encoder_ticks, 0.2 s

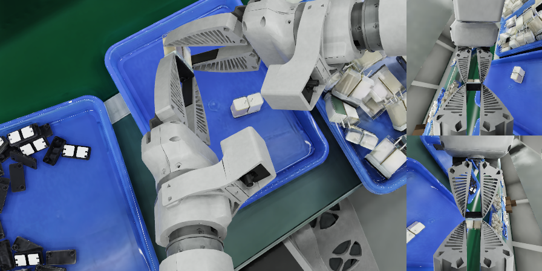R joints 9 -61 -120 -105 6 2 8, 636 -48 146, 54 63 -56, 54 25 80, 42. L joints -7 44 119 -128 -54 40 41, 606 -21 158, 80 -40 -46, -57 -24 -78, 41. Camera 416 63 767, 17 -11 -98, -54 -84 0
2146,1353,682,849,2119,2067,2137,42,1974,2547,3403,593,1439,2508,2515,41

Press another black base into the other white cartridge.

2146,1353,683,846,2118,2071,2138,0,1975,2542,3399,596,1432,2514,2516,0
